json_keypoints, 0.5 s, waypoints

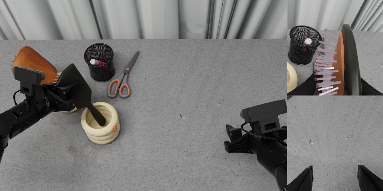R 273 -232 203, 68 19 -70, 26 -97 -1, 54. L 383 184 208, 74 -55 -40, -43 -83 35, 26. Camera -1 -4 861, 48 1 -88, 0 -100 -1
{"right": {"points": [190.8, -254.4, 287.2, 263.5, -196.2, 202.8, 282.5, -268.2, 202.4]}, "left": {"points": [295.1, 249.8, 255.3, 373.4, 164.6, 215.9, 393.3, 203.0, 199.5]}}

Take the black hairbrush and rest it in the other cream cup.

{"right": {"points": [190.9, -254.3, 287.3, 263.5, -196.2, 202.8, 282.5, -268.2, 202.4]}, "left": {"points": [296.7, 257.7, 219.1, 375.3, 175.6, 179.3, 384.2, 191.0, 170.1]}}
